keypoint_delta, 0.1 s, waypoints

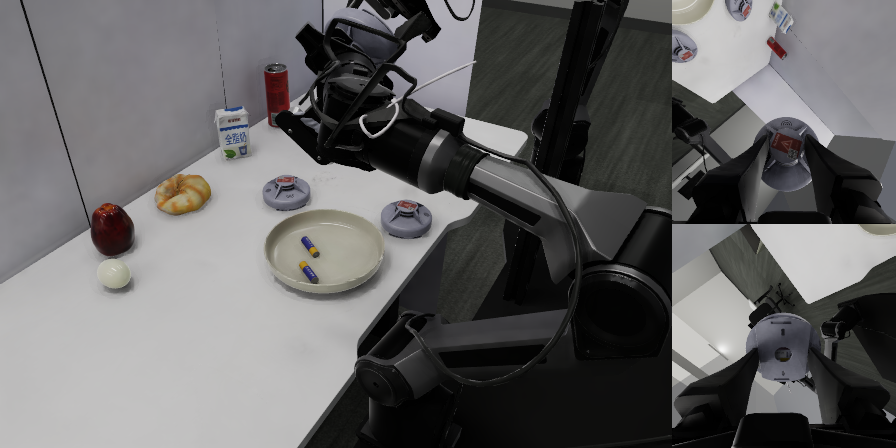R 40 235 705, -52 43 -73, 71 70 -9, 60. L 13 257 662, 0 14 99, -71 -70 10, 43. Camera 651, 0 60 80, 100 1 0

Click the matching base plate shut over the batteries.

R504493502512514498491491502 L497502500518514498487483502
